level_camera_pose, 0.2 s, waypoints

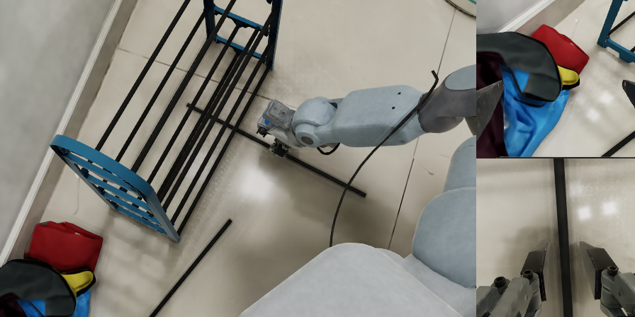R 89 1424 433, -23 97 13, 48 0 88, 29. L -347 1221 -9, -27 59 76, 94 -1 34, 101. Camera 1455, 0 96 27, 100 0 0
R522856358477597513548500588029 L413805248473559576594499534101

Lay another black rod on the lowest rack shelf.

R523857358477597513548500588030
